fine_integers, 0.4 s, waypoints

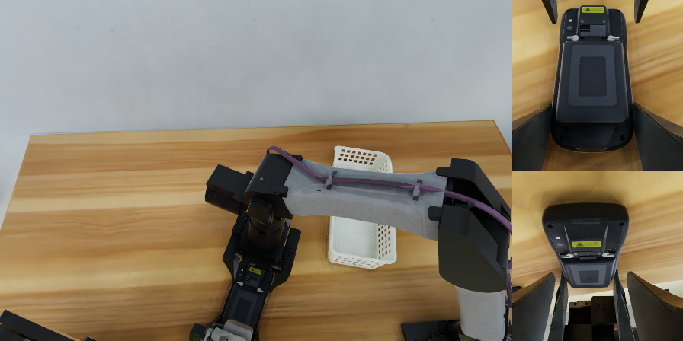R 130 46 57, -17 6 -98, -38 -92 1, 68. L 52 82 19, 88 -37 -30, -39 -92 -1, 72. Camera -52 85 725, 52 -8 -85, -8 -100 4
12964,4625,5730,-30486,6033,2753,6771,5223,8177,1868,23102,-4791,16983,7157

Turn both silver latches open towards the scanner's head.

13004,4603,4667,-30582,5921,2824,6766,5108,8149,1233,23126,-4717,16882,3019
